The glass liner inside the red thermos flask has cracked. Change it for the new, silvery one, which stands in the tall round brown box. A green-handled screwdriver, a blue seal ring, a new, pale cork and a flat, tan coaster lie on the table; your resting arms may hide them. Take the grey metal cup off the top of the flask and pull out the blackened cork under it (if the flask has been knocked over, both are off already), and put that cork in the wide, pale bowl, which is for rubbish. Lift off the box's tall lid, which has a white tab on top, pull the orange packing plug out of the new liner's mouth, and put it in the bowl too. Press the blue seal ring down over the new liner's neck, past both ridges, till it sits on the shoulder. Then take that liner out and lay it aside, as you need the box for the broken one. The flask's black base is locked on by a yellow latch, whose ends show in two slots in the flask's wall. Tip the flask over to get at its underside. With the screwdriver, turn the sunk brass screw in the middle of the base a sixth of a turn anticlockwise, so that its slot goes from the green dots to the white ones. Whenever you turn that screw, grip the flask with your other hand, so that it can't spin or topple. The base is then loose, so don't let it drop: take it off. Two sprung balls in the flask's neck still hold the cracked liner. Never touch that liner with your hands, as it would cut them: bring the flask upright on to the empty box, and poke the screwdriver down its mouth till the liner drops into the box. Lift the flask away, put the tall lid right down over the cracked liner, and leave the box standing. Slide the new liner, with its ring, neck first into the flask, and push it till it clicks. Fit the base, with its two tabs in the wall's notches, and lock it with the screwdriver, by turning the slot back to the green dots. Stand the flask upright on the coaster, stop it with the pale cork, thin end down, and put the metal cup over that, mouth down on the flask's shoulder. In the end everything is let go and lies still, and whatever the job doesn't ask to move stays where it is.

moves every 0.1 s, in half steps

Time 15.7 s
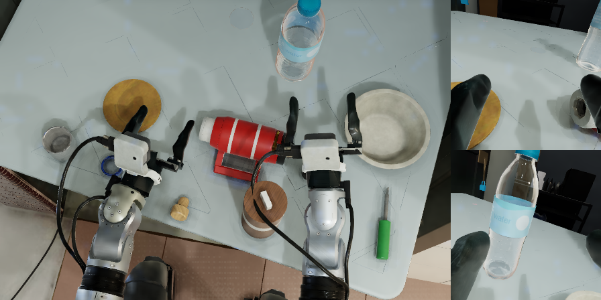C573 R537701334501484599597476495071e535710242 L478718333538506592592486464071e454710245

R512504460486478504500 L470512476486506516493
R524508421475456508500 L442522450473512533493
R528500394470440515500 L427520434462518542492
R518492394472436516500 L435512431459522537495
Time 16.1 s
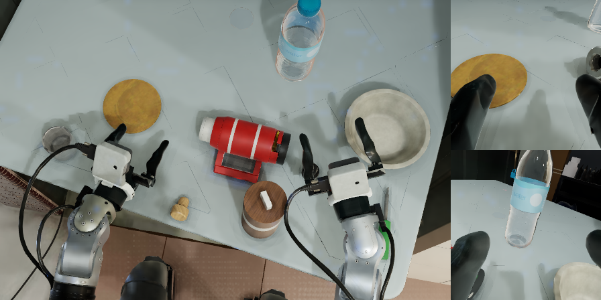C573 R540704320475500597595480524071e543710232 L468723325540530587591499459062e444709240

R504496392474434518500 L433512431454522531500
R497500391476434516500 L429514430452522530500
R483504389480434515500 L436510439457518523500
R475506390484434513500 L443510446460516518500
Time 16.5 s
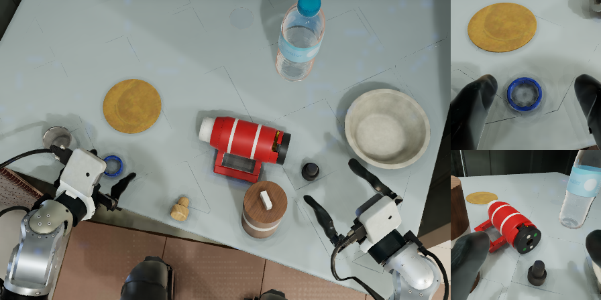C573 R538706300437510577577494564071e553705223 L456725314542559569584503446061e431703239

R464508400488440512500 L460504462473510510500
R460508413493446509500 L470502474481504507500
R468506438495462507500 L482498489490500502500
R479506457497474505500 L485496496
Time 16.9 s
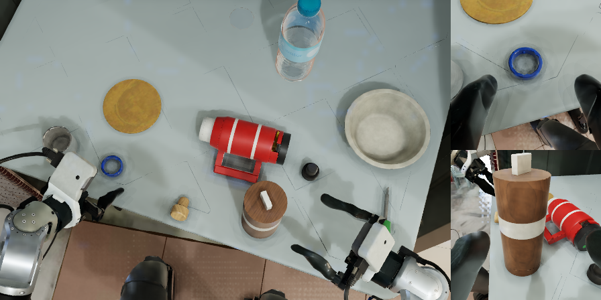C573 R530708287416510553554501584071e555704219 L453726309543568560581500442061e426699240

R494502477498488502500 L488494502
R502500490 L488494504
R508500497 L488494504
R510500498 L488494504
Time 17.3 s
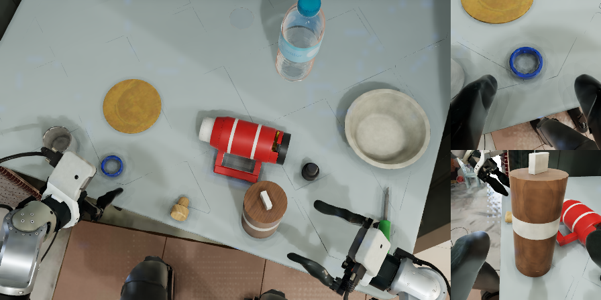C573 R529708285413509549550501587071e555704219 L452726309543568560582500442061e426699240

R510500498 L492496503
R510500498 L494498501
R508498501
R508498501
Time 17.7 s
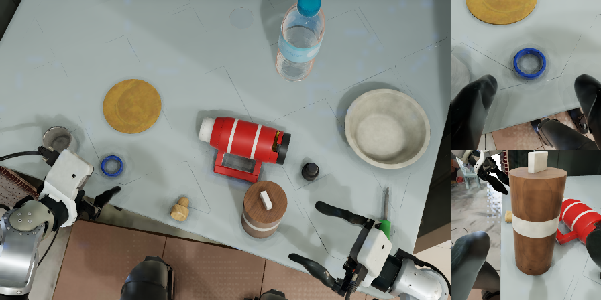C573 R529708285414509550550501587071e555703219 L452725309542568560582500443061e426699240

R504498501
hold
hold
hold
R477500512
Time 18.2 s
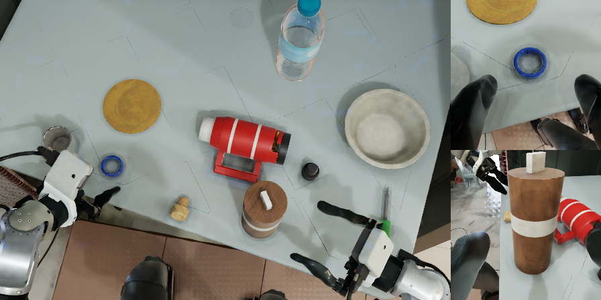C573 R530708285414509550551501586071e555704219 L451725309542568560582500443061e426699240

R455502525
R444504531
R446508529
R453508523
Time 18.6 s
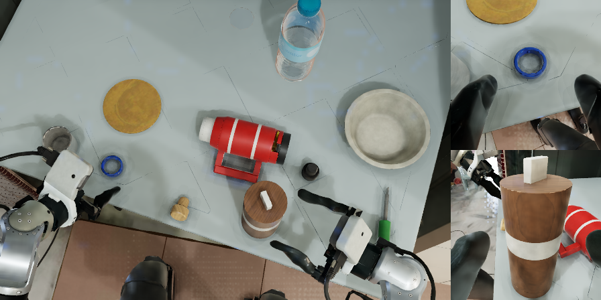C573 R522708290414508551551502586071e553705222 L451725309542568560582500443061e426699240

R457508521
R462506518
R464506516
R471504510
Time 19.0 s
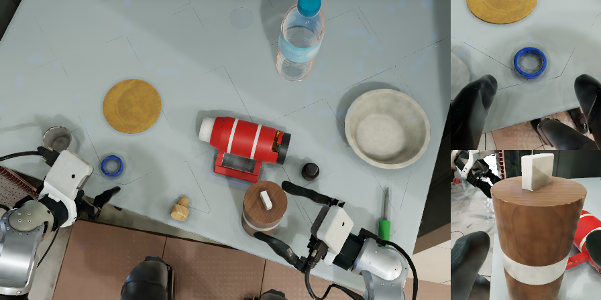C573 R517709293414509551551502586071e551707224 L451725309542568560582500443061e426699240

R479502507
R486500504
R488500504
R490500502
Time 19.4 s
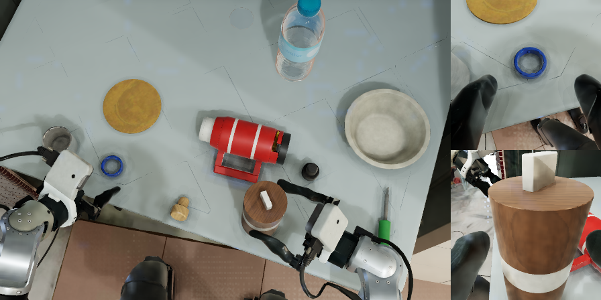C573 R515709293414509551551502586071e551707225 L451725309542568560582500443061e426699240

R492500501
R492500501
R492500501
R494498501
R496498501
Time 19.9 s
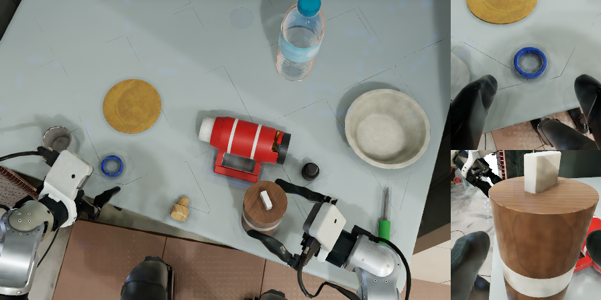C573 R515709293414509550550502586071e550707225 L451725309542568560582500443061e426699240

hold
hold
hold
hold
R500500500500500500477
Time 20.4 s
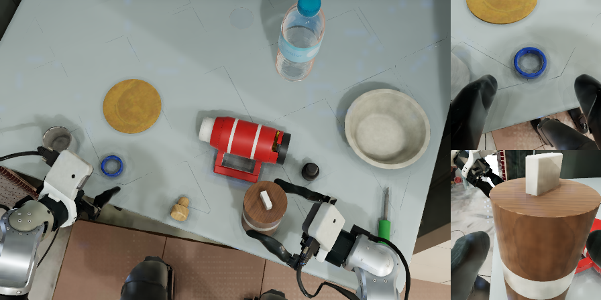C573 R514709293414509550550501586066e550707225 L451725309542568560582500443061e426699240

R500500500500500500477
R500500500500500500487
R500500500500500500488
R500500500500500500488
R500468500
R500434500
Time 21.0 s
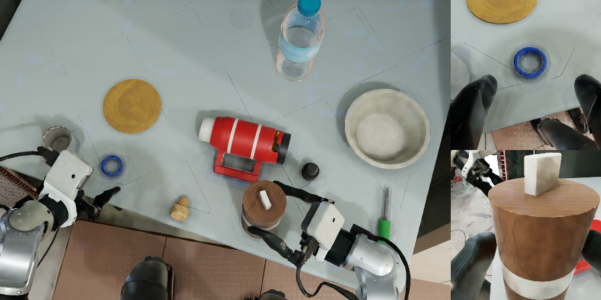C573 R514706293414510550550501587061e551706226 L451725309542568560582500443061e426699240

R502408500
R502402500
R502404498
R502406498
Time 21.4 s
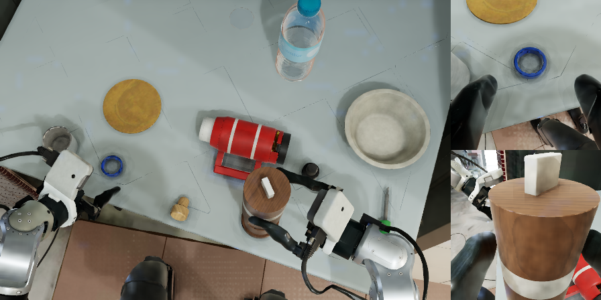C573 R514690294414510550550500587061e556702231 L451725309542568560582500443061e426699240

R504408497
R506408497
R524432525502514510490
R541454554505528517490
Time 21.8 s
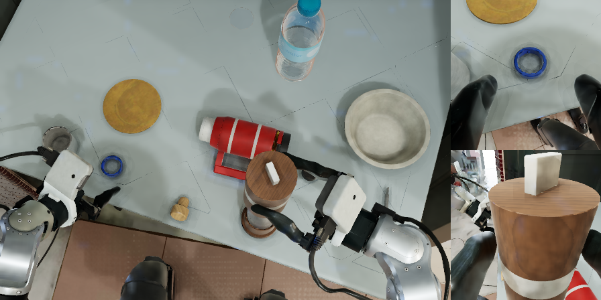C573 R515675296415507552553500585061e558698239 L451725309542568560582500443061e426699240

R562496590510544523490
R575522608514556522490
R578556612508560513490
R572576602500558502490
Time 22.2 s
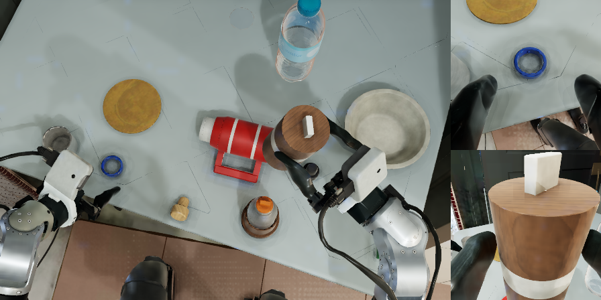C573 R526680313435494576576505565061e552703240 L451725309542568560582500443061e426699240

R567596591493556493490
R561608584488554488490
R557614578483552484490
R552616575481550485490
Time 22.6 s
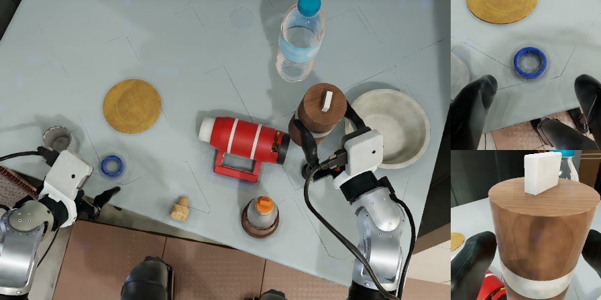C573 R536699328463505593593505537061e546706242 L451725309542568560582500443061e426699240

R536594551488536488490
R523578529494520489490
R510546513499508492490
R503528508
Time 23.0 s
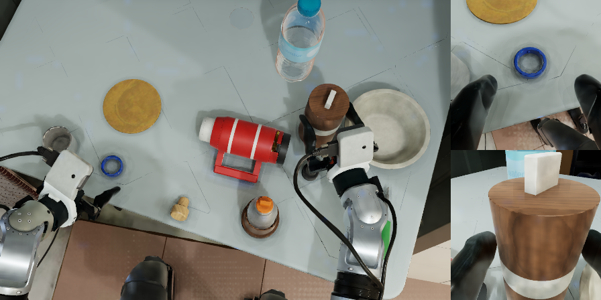C573 R540712333476511596597502524061e542707244 L451725309542568560582500443061e426699240

R499506504
R496504503
R496502501
R496502501
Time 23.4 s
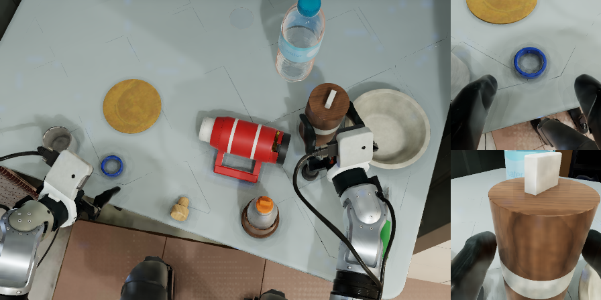C573 R540712333476510597597501524061e542706244 L451725309542568560582500443061e426699240

R496502501
R496502503
R496502501
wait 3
R500502500500500500514
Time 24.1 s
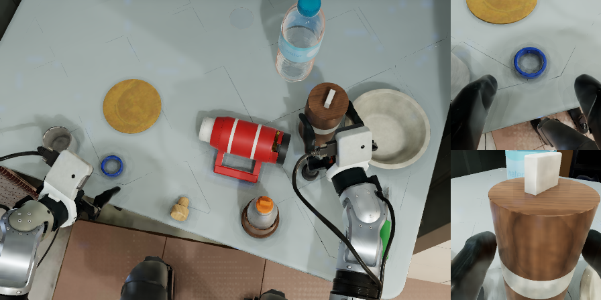C573 R540713333476510596597501524061e542706244 L451725309542568560582500443061e426699240

R500502500500500500511
R500500500500500500508
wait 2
R500496500
R510494470
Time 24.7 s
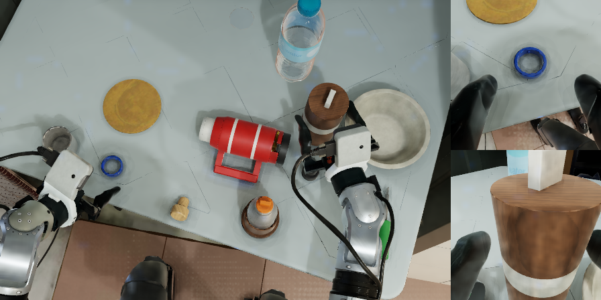C573 R540713332476511596597501524070e543707243 L451725309542568560582500443061e426699240

R517492439
R518494422491492497495
R513490425485484494495
R506502436472474488487
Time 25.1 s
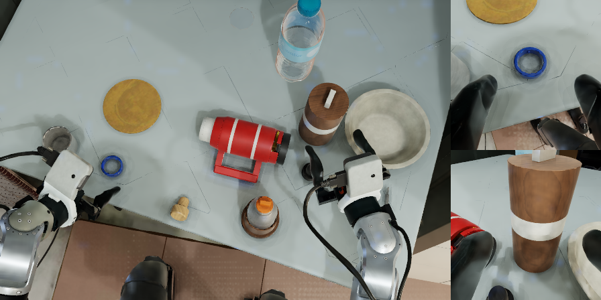C573 R543714320471520594595498530063e547708233 L451725309542568560582500443061e426699240

R501516443461468486490
R498526448455466485493
R494532448453464483500
R493528455459470486500
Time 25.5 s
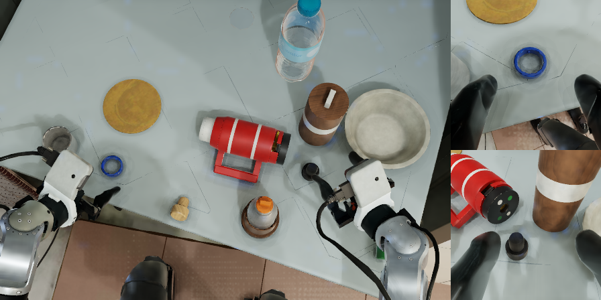C573 R543718310456546577586497550055e557702232 L451725309542568560582500443061e426699240

R496524460464474487500
R498516472474482492500
R503510481483490495500
R505508491490498498500
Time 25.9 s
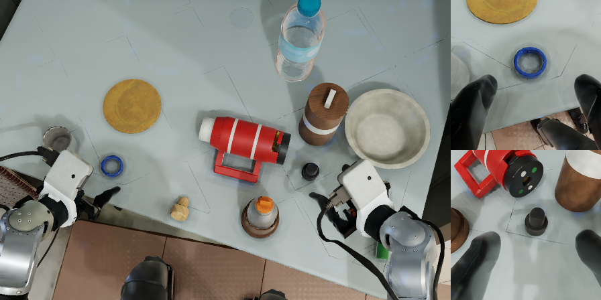C573 R541721306451559564580501560055e560697233 L451725309542568560582500443061e426699240

R510502497
R510498500
R510496502
R510496502
R510496502
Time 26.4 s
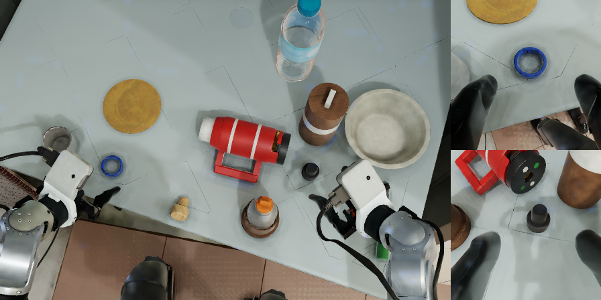C573 R541721305451560563579501561055e561697234 L451725309542568560582500443061e426699240

R510496502
R509496503
R504496501
hold
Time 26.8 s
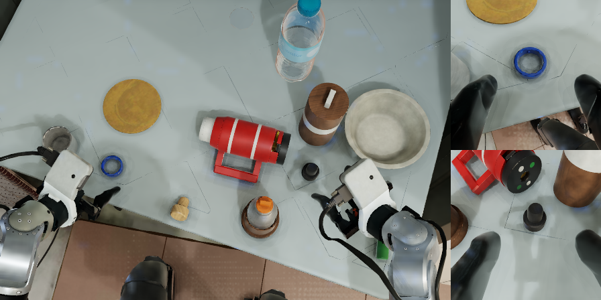C573 R542721305452560564580501560055e561697234 L451725309542568560582500443061e426699240

hold
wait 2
R485520519
R470538539
R468546541
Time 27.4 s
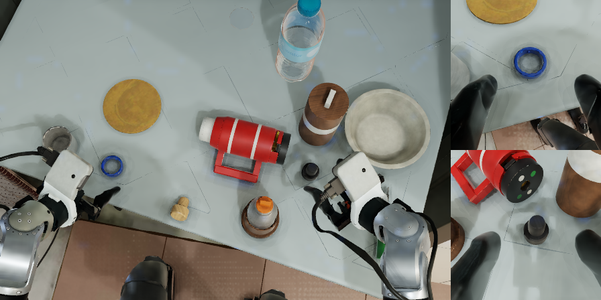C573 R539723310450558564580502560055e559698237 L451725309542568560582500443061e426699240

R475546532
R485534519
R488522514
R493512505
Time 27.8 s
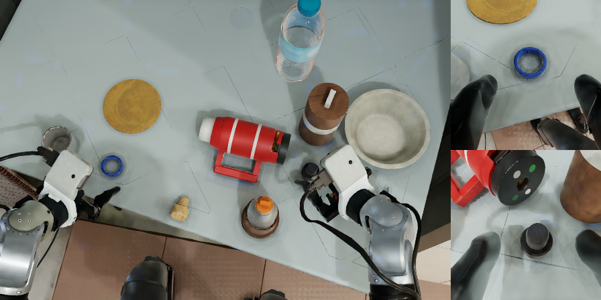C573 R536728313451560564580502559055e556700240 L451725309542568560582500443061e426699240

R492506503
R492504501
R492504501
R492504501
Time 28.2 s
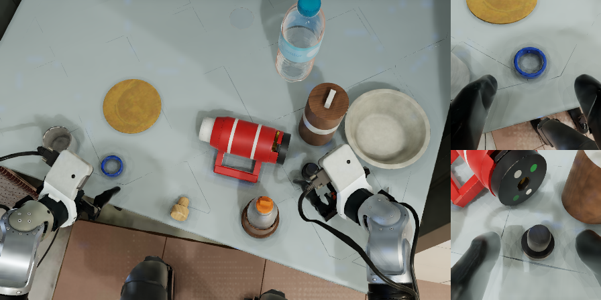C573 R536729313451560564580502560055e556700240 L451725309542568560582500443061e426699240

R496502501
hold
hold
hold
R500500500500500500460
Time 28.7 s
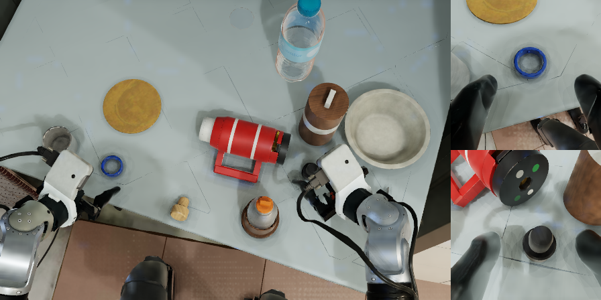C573 R536729313451560563580502560048e555700241 L451725309542568560582500443061e426699240

R500500500500500500460
R500500500500500500467
R500500500500500500486
R500500500500500500491
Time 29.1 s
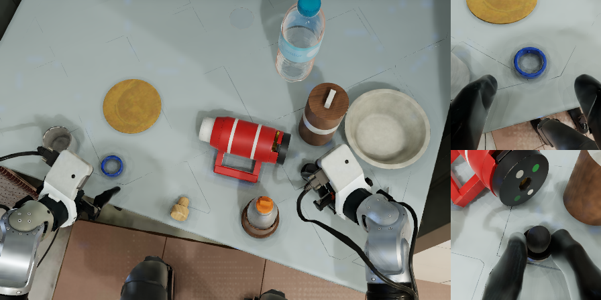C573 R536729313451560563580502560017e555700241 L451725309542568560582500443061e426699240

R500500500500500500492
R500500500500500500492
R500466500
R500434500
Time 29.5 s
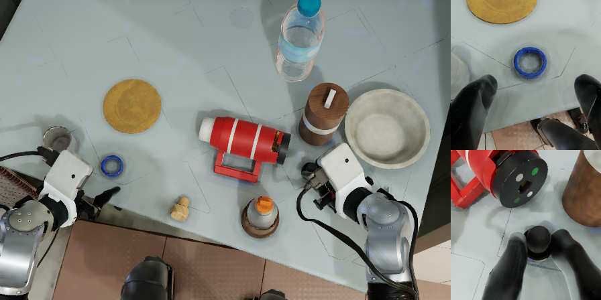C573 R536726313452561564580500560017e556699241 L451725309542568560582500443061e426699240

R528420508502510500490
R553424516500518500490
R583448530500534500490
R597468538498544500490
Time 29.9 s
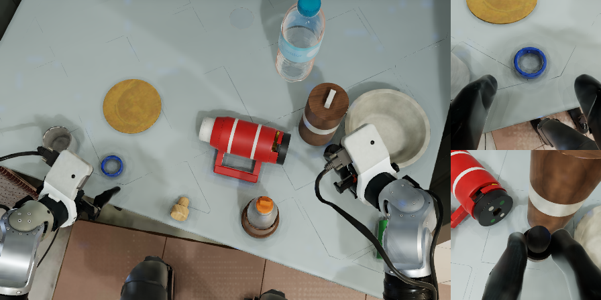C573 R545714318461560570587498550017e559694245 L451725309542568560582500443061e426699240

R602492543499554504490
R598502546499560504490
R578522537499550504490
R561534527498538502490
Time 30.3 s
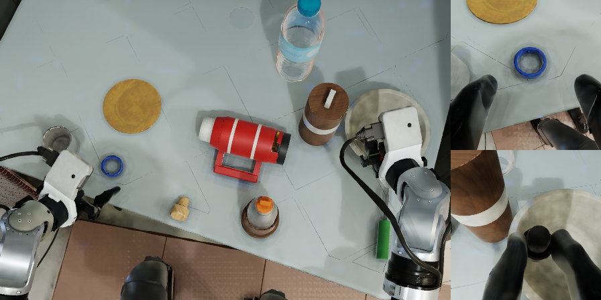C573 R559716325482561578598501521017e557693249 L451725309542568560582500443061e426699240

R539538514500522500490
R522536509502512500490
R510524502
R506520499
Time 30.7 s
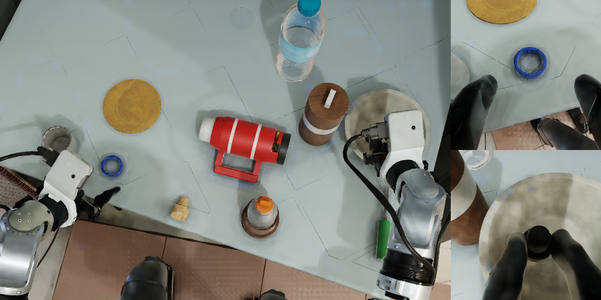C573 R562722327488560579599502514017e555694250 L451725309542568560582500443061e426699240

R506510499
R504504499
R504502499
hold
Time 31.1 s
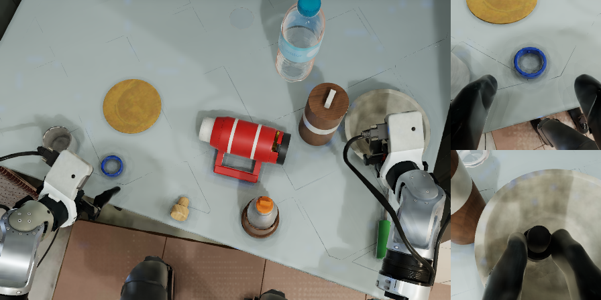C573 R562723327488560579599501514017e554695250 L451725309542568560582500443061e426699240

hold
hold
hold
R500500500500500500525
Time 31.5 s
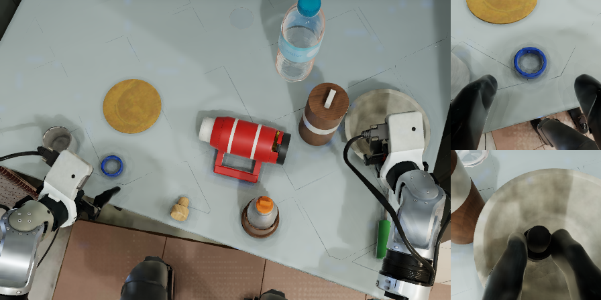C573 R562723327488560579599501514020e554695250 L451725309542568560582500443061e426699240

R500500500500500500525
R500500500500500500518
hold
hold
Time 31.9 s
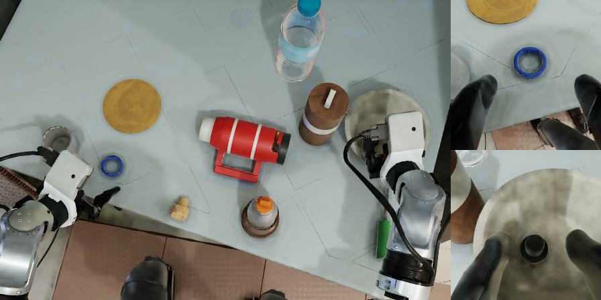C573 R562723327488560579599501514040e555695249 L451725309542568560582500443061e426699240

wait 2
R501466480
R502432459500498500500
R473424443503476504500
R442434440505456509500
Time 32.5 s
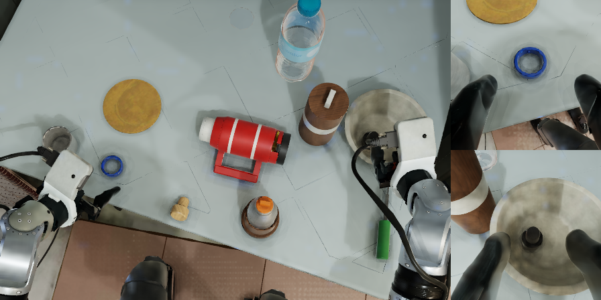C573 R562713320484560578598500520040e559694245 L451725309542568560582500443061e426699240

R417452436508440511500
R405456436510430513500
R399458433512426512500
R398458431512424512500
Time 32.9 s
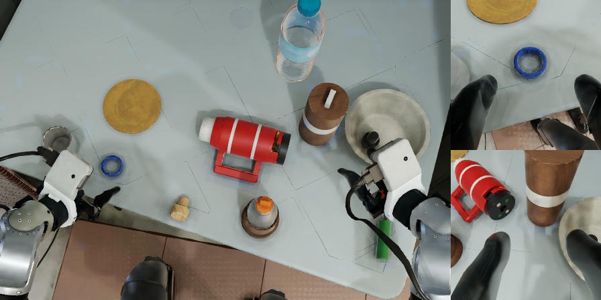C573 R547706309450554568582504558040e563692238 L451725309542568560582500443061e426699240

R396460427512424512500
R395462425512424512500
R404468426510432513500
R414472430510438511500
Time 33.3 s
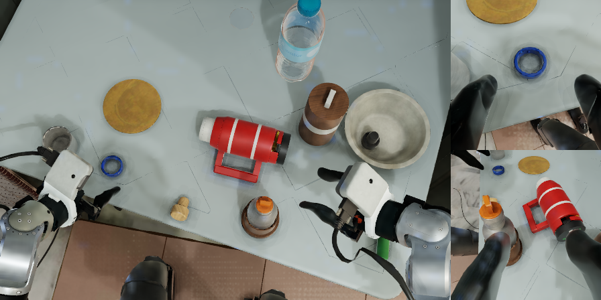C573 R529699297422545543549502587040e564692236 L451725309542568560582500443061e426699240

R440480449505456507500
R460488464503470506500
R479494481501484504500
R491496491499492504500
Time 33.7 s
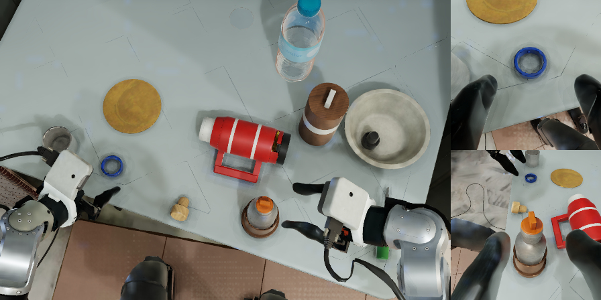C573 R523697291415543531534500594040e564692236 L451725309542568560582500443061e426699240

R495498497
hold
hold
hold
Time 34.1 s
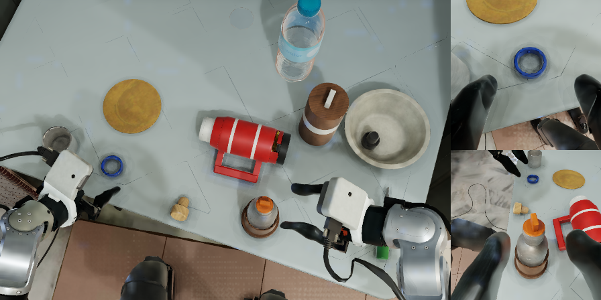C573 R522697291414542530533501594040e564692236 L451725309542568560582500443061e426699240

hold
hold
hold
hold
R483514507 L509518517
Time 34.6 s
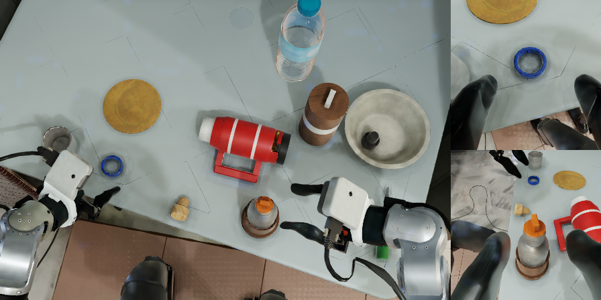C573 R522697291414541529532502595040e564692236 L452726310542568560582500443061e426699240

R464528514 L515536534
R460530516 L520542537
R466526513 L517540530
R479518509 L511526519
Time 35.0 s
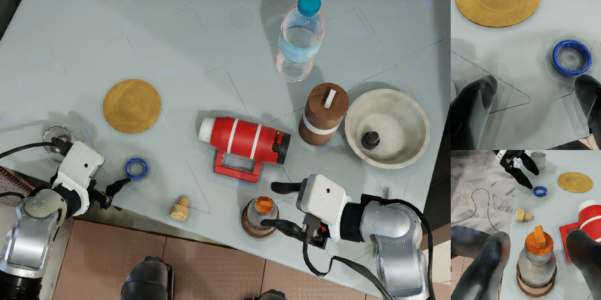C573 R515701292413540528532504595040e561695238 L455732315543568560582499443061e429700244

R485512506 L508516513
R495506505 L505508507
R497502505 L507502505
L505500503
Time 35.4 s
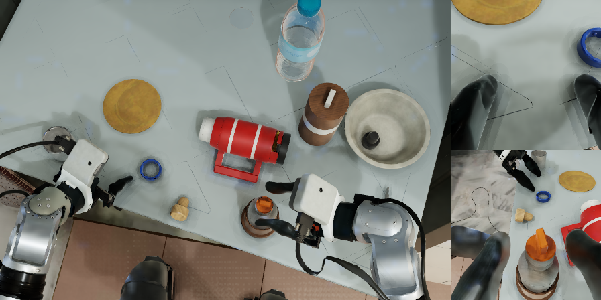C573 R514702293413540528532503595040e560695239 L455733316542568560582499443061e430701245

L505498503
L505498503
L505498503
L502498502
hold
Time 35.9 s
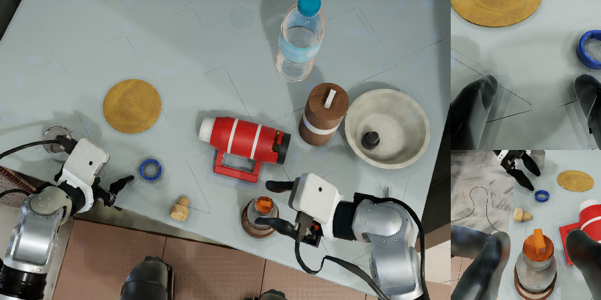C573 R514702293413541528532503595040e560695239 L455733316542568560582499443061e430701245

hold
hold
L534486487502520500500
L566472472502538500500
L579478476500546500500
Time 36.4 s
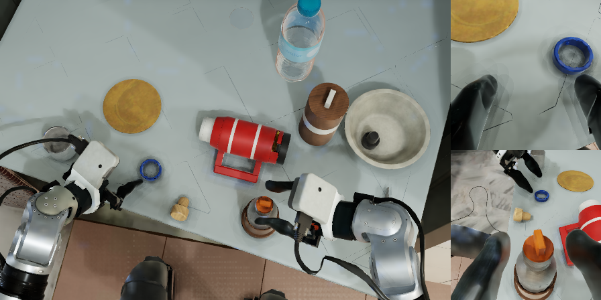C573 R514702293413541528532502595040e560695239 L462730314550567555574501433061e430700246

L575494489498540500500
L551512500498524498500
L527524506498510500500
L515522506
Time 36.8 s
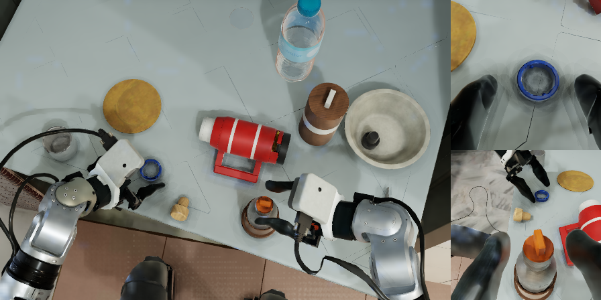C573 R514702293413541528532502595040e560695239 L471732314557567547564500423061e431700251

L509514507
L505506503
L500502502
hold
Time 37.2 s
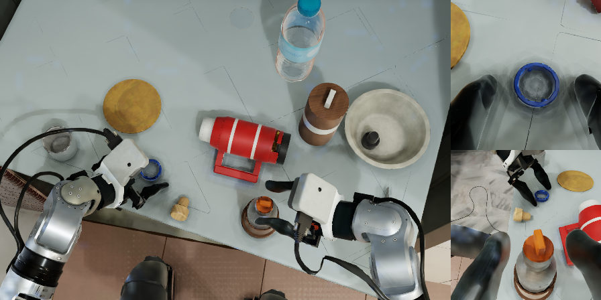C573 R514702293413541528532502595040e560695239 L472733315558567547563500423061e432700251

hold
R500500500500500500460 L500500500500500500462
R500500500500500500460 L500500500500500500462
R500500500500500500474 L500500500500500500476
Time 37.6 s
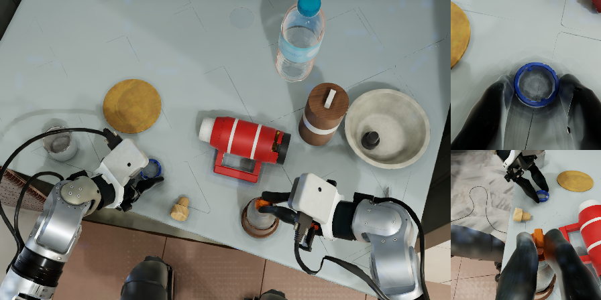C573 R514702293413541529532502595006e560695239 L472733315558567547563500423035e432700251

R500500500500500500494 L500500500500500500489
R500500500500500500495 L500500500500500500489
R500500500500500500495 L500500500500500500489
R500500500500500500495
R500478500 L513458494500508498490
